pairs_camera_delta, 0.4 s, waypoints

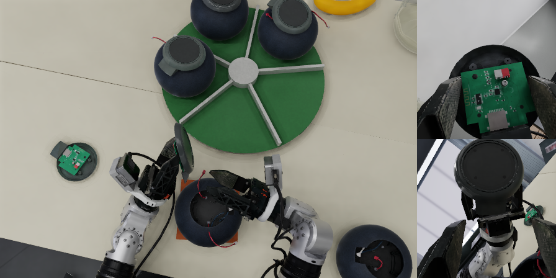R 10 76 686, -91 -41 -5, 9 -33 94, 59. L -55 19 665, 47 -76 -44, 1 50 -87, 59. Camera 842, 0 -33 -95

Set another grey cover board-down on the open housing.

R: position x=-6 y=+3 z=-6 rotation rx=+0.9 ry=-1.5 rz=-1.6 grip=+1 | L: position x=+2 y=+0 z=-2 rotation rx=+0.1 ry=+1.3 rz=+0.2 grip=-19
